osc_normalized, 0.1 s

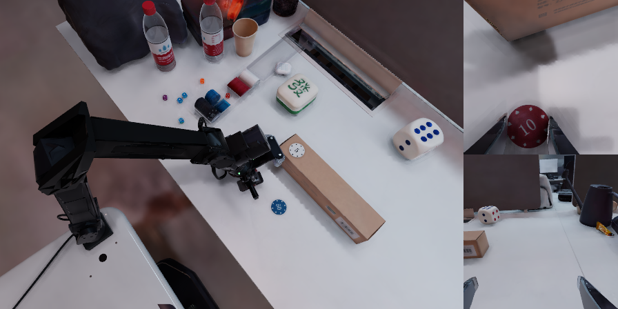R 247 -299 152, 100 3 -5, 3 -100 -3, 88. L 395 183 13, 36 -11 -93, -29 -96 0, 37. Camera 198 6 747, 24 31 -92, 79 -61 0

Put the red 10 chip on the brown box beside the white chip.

[0.000, 0.000, 0.000, 0.000, 0.000, 0.000, -0.99, 0.001, -0.001, 0.025, 0.000, 0.000, 0.000, 1.00]
